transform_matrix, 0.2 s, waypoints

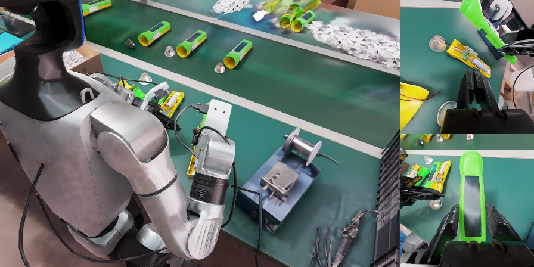R 232 -135 98, 63 41 -66, 36 -91 -22, 41. L 237 -37 70, 29 -82 -49, -68 -54 49, 0. Camera -180 -361 629, 57 35 -74, 52 -85 0
right matrix: 0.688 0.358 0.631 0.232 0.094 -0.906 0.412 -0.135 0.720 -0.224 -0.657 0.098; gripper: 0.041
left matrix: 0.670 -0.681 0.295 0.237 -0.190 -0.541 -0.819 -0.037 0.718 0.493 -0.492 0.070; gripper: 0.000

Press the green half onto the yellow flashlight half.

right matrix: 0.674 0.331 0.661 0.226 0.241 -0.944 0.228 -0.146 0.699 0.006 -0.715 0.080; gripper: 0.000
left matrix: 0.612 -0.728 0.309 0.227 -0.377 -0.612 -0.695 -0.048 0.695 0.309 -0.649 0.046
